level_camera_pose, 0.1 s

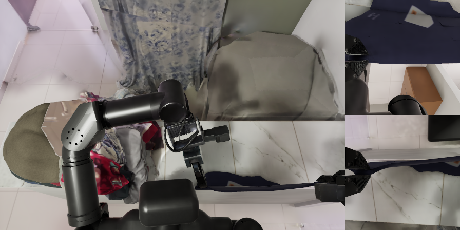R 511 815 140, 2 96 29, 0 -29 96, 9. L 97 817 141, 29 78 -55, 0 -58 -82, 9. Camera 1103, -1 89 45, 100 1 0
R628704285502596529500471596009 L524704285529578445500442418009

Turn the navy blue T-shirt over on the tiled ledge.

R630693280504596529500471596000 L525694281530573439499436423000
